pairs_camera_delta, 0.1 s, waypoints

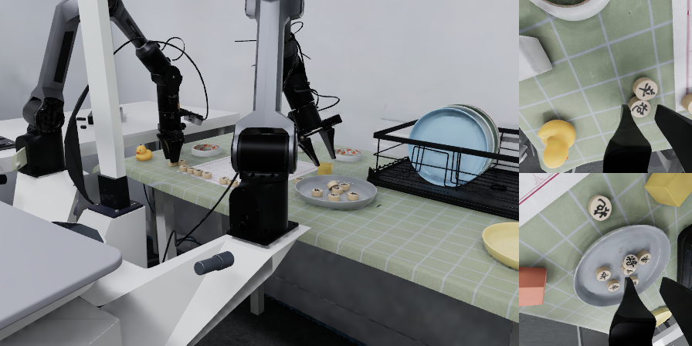R 149 -36 1065, 38 92 11, 90 -39 17, 38. L -242 -46 1281, 0 95 30, 51 26 -82, 33. Camera 372, 0 -95 -30

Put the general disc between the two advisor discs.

R: position x=+0 y=-3 z=+10 rotation rx=+2.5 ry=+11.0 rz=-3.0 grip=+1 | L: position x=+0 y=+0 z=-1 rotation rx=+0.3 ry=+0.3 rz=+0.3 grip=-1
